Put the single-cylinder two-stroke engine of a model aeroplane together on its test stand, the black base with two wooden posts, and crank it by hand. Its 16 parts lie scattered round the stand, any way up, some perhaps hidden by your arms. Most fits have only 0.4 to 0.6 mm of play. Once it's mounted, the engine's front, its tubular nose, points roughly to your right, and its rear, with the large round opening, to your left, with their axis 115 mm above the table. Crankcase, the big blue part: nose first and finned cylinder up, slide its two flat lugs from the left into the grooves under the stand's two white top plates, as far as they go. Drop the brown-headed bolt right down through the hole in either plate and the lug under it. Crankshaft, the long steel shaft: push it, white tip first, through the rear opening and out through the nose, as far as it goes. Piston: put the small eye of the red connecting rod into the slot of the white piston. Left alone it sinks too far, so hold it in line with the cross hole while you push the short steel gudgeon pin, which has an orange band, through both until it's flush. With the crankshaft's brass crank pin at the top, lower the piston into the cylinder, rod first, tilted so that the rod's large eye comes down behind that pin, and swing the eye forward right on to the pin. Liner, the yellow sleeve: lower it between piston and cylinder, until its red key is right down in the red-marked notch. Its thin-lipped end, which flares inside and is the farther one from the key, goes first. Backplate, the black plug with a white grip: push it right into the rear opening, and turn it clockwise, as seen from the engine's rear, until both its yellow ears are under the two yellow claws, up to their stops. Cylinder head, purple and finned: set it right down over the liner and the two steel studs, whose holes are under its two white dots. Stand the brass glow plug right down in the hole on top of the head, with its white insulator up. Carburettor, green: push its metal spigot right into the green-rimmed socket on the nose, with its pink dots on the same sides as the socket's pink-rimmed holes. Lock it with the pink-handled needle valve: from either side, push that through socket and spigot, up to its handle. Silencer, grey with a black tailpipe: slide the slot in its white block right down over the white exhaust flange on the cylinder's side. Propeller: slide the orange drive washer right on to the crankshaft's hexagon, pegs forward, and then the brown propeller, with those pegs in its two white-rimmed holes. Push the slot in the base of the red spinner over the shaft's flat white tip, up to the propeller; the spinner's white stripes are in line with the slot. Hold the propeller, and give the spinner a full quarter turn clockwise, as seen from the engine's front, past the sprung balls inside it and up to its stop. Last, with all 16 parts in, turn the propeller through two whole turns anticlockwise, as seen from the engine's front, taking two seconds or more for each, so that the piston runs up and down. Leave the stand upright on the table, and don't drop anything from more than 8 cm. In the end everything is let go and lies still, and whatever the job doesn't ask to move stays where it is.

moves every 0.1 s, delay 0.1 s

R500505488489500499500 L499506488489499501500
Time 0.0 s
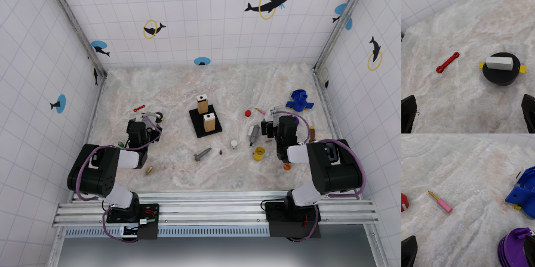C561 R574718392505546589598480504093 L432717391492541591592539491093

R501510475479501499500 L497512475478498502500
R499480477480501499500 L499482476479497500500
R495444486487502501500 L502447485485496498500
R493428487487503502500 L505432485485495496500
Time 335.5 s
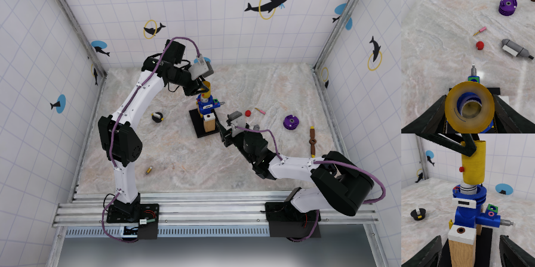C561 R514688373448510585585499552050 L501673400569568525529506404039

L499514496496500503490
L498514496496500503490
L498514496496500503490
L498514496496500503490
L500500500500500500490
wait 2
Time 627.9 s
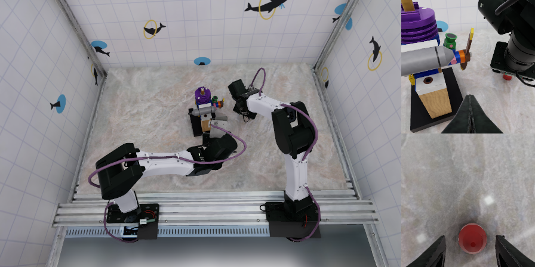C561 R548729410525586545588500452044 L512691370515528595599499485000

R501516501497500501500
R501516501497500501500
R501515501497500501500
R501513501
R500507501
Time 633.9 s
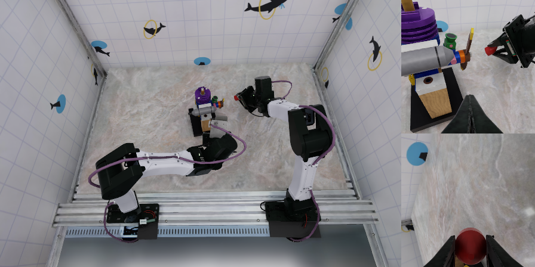C561 R535716422449557565545581463027 L512691370515528595599499485000

R473444496529467543500
R482452476527464536500
R489461463526463529500
R493474458521467520500
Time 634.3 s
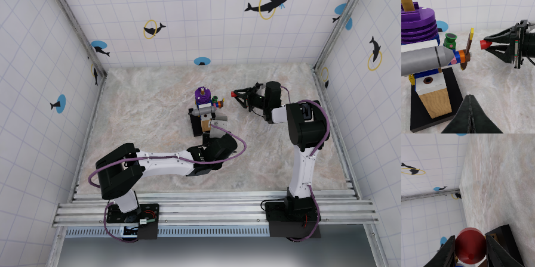C561 R531712421419521555513598483027 L512691370515528595599499485000

R495484460517472514500
R489485469514480508500
R483486478512486505500
R480485486510491503500
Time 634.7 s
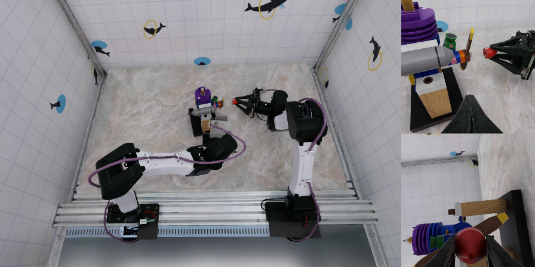C561 R530711411407504537501600491027 L512691370515528595599499485000

R477488490509494502500
R480491493507495501500
R485492496506496501500
R491491500506498501500
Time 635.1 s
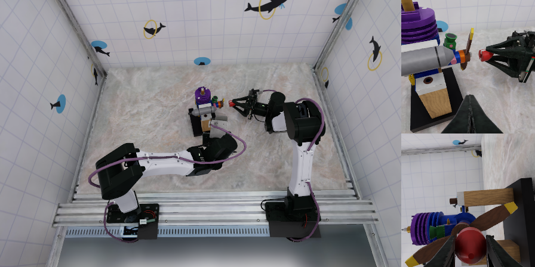C561 R527710408405502532500600494027 L512691370515528595599499485000

R493491500506498501500
R494491501506498501500
R494491501506498501500
R494491501506498501500
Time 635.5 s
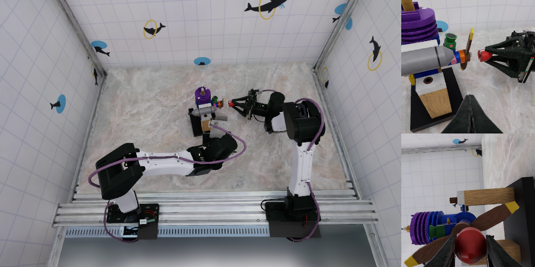C561 R526710408405502532500600495027 L512691370515528595599499485000

R495493501505499501500
R496495502504499501500
R498496502
R500498502
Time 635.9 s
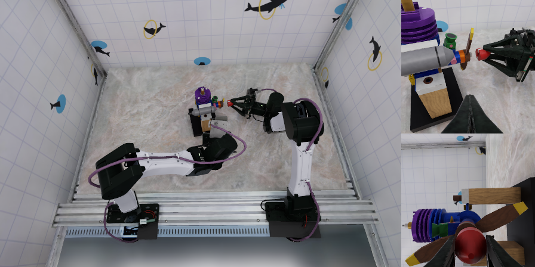C561 R525708408405499530499600499027 L512691370515528595599499485000

hold
hold
hold
hold
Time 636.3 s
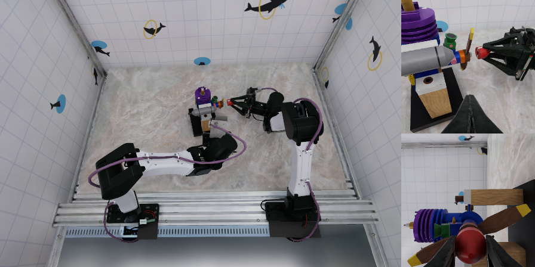C561 R525708408405499530499600500027 L512691370515528595599499485000

R498501500
R495501499
R494500499
R492500498
R492500498
R495500499
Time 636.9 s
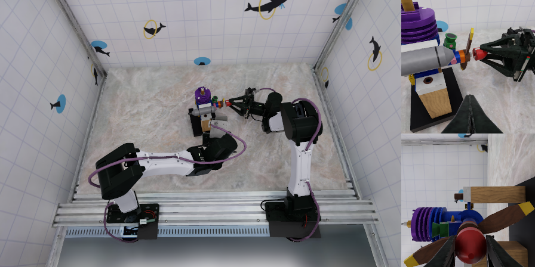C561 R522708407404499528499600500027 L512691370515528595599499485000

R497500501
hold
R501500502
R501500502
R501500502
R501500502
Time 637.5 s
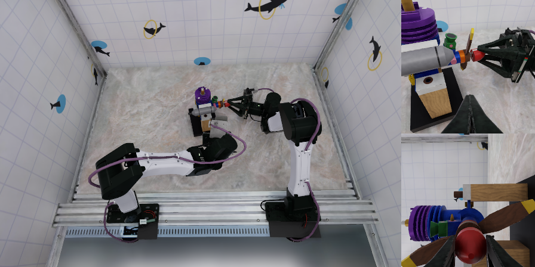C561 R521708406404499528499600500027 L512691370515528595599499485000

hold
hold
hold
hold
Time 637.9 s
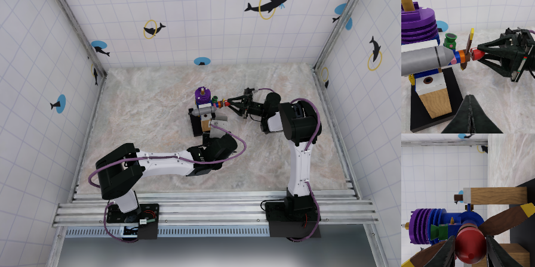C561 R521708407405499530499600500027 L512691370515528595599499485000

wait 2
R500498499
R500498499
R502498500
R503497501
R505497502
R506497502500500499500
R505497502
R504497501
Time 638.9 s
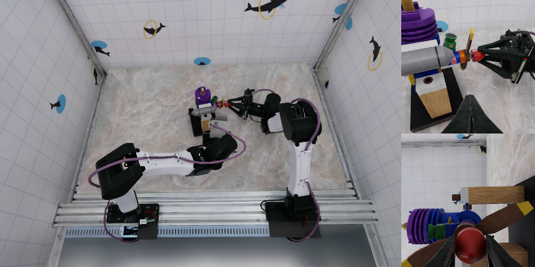C561 R522709407405499530499600499027 L512691370515528595599499485000

R504495501
R504494501
R504494501
R504494501
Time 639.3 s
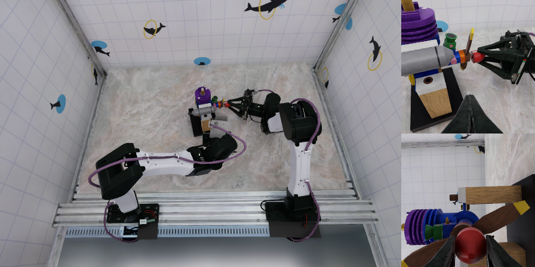C561 R522709407405500530500600498027 L512691370515528595599499485000

R504494502
R503495501
R501497500
hold
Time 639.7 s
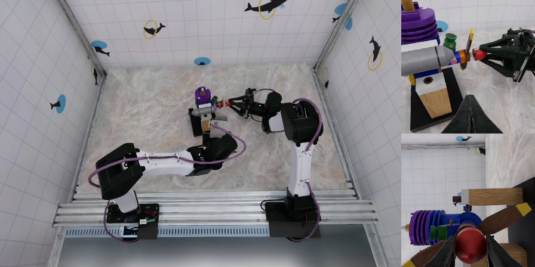C561 R523708408405500531500600498027 L512691370515528595599499485000

hold
hold
hold
hold
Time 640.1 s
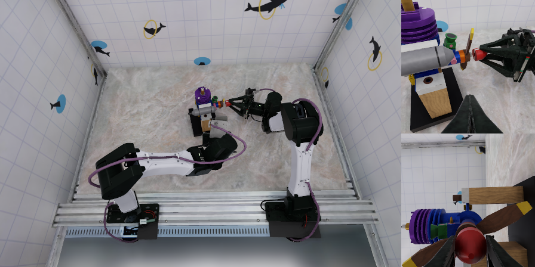C561 R523708407405500530500600498027 L512691370515528595599499485000

hold
R498498501
R495498500502500500500
R496498500
R496498500
R496499500
R496499500
R496498500
R497499500
R498499501
R498499501
R498499500
R498499500
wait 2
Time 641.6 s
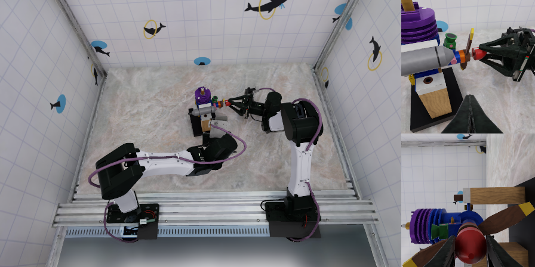C561 R522708407405500530500600500027 L512691370515528595599499485000

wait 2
R499500500
R497499500
R496500500
R496500500
R496500500
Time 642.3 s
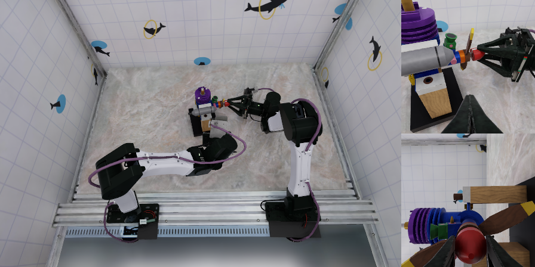C561 R521708407404500529500600500027 L512691370515528595599499485000

R496500500
R497500500
hold
hold
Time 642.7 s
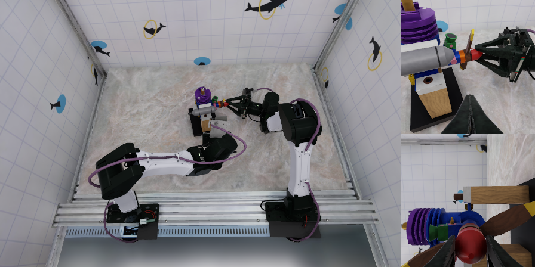C561 R520707407404500529500600500027 L512691370515528595599499485000

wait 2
R499500500
R498500500
R497500499
R496500499
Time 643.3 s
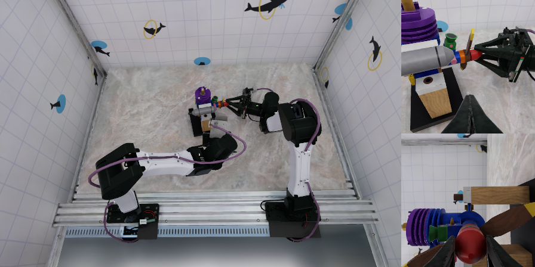C561 R520707407404500530500600500027 L512691370515528595599499485000

R497500499
R497500499500501501500
R495500499
R494500499
R493501498
R500500500500500500500
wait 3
L493517503488501513514
L485533507476502527505
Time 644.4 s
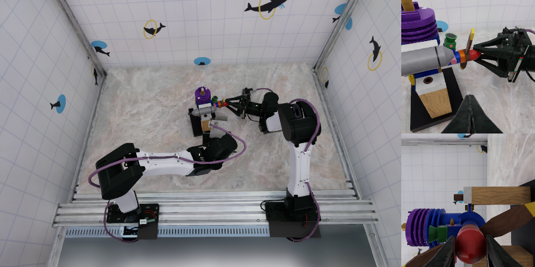C561 R519707407405499530500600501027 L512691370515529595599500485002

L496524520467501530505
L504515532462498528500
L507502536462496521512
L502496532462495516509
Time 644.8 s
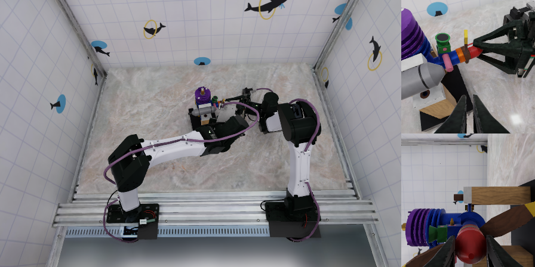C561 R519707407405499530500600501027 L517690381506551586598514484008

L494495524469495509510
L491495518476495504505
L485508501482497505500
L488515493486498506500
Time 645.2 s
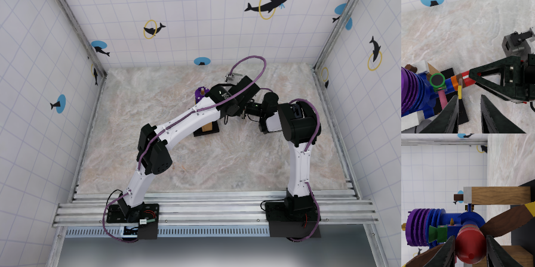C561 R519707407405499530500600501027 L521680395502568574598512487019

L489520489489499507500
L493516493492499505500
L495513495494500503500
L497510497496500502500
